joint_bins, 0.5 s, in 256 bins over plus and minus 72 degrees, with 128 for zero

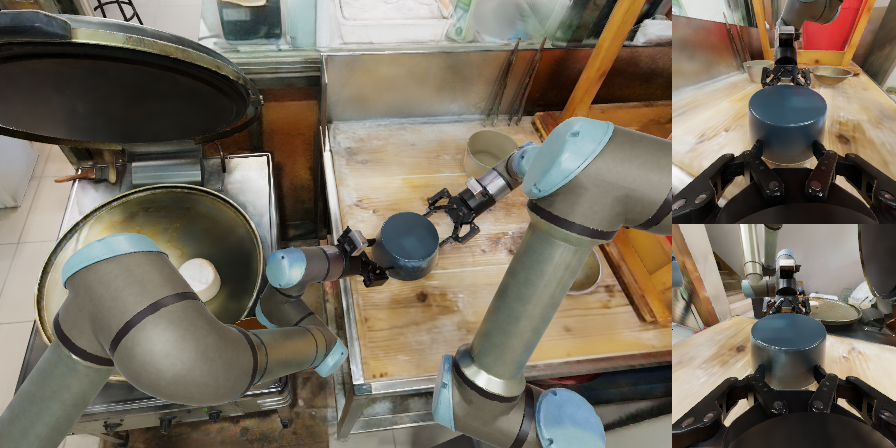R joints 54 -57 102 -85 -57 25, 489 -413 45, -20 82 -53, 97 24 2, 80. L joints 28 -37 95 -206 -101 -171, 454 -273 42, 21 -82 -53, -97 -24 -1, 81. Camera 6 1 940, 52 -17 -83, -25 -97 5

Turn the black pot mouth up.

127 126 130 128 129 125 232 127 126 129 129 131 131 232
